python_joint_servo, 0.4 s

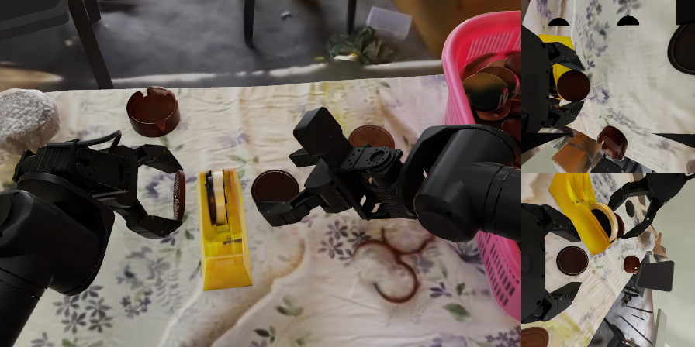R joints -76 -27 103 -71 -77 18 6, 608 22 19, 41 58 -70, 82 -57 1, 100. L joints -39 37 -35 -87 161 -18 70, 578 179 45, 24 -49 -83, 95 -4 30, 79. Camera 153 72 775, 53 -3 -85, -6 -100 0
right.servo_j([-1.321, -0.473, 1.793, -1.246, -1.352, 0.312, 0.107])
right.gripper.move(0.100)
left.servo_j([-0.673, 0.639, -0.608, -1.516, 2.802, -0.313, 1.230])
left.gripper.move(0.079)

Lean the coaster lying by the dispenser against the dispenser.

right.servo_j([-1.306, -0.462, 1.798, -1.226, -1.346, 0.299, 0.110])
right.gripper.move(0.065)
left.gripper.move(0.064)
